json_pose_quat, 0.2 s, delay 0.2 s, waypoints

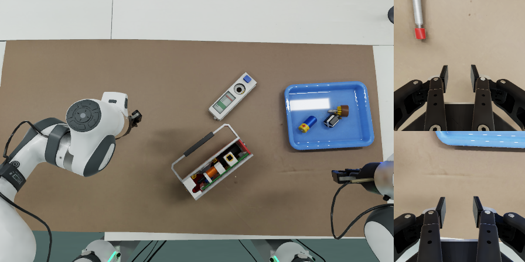R 388 -439 221, 0 0 -100, 10 -100 0, 38. L 536 238 95, 5 3 -100, 64 -77 1, 36. Camera 440 -9 867, 11 1 -99, 1 -100 0
{"right": {"position": [0.388, -0.439, 0.221], "rotation": [0.001, -0.999, -0.050, 0.000], "gripper": 0.038}, "left": {"position": [0.536, 0.238, 0.095], "rotation": [0.006, -0.940, -0.340, -0.031], "gripper": 0.036}}

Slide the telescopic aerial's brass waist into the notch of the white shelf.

{"right": {"position": [0.388, -0.439, 0.220], "rotation": [0.001, -0.999, -0.050, -0.001], "gripper": 0.039}, "left": {"position": [0.551, 0.299, 0.080], "rotation": [0.029, -0.940, -0.329, -0.087]}}
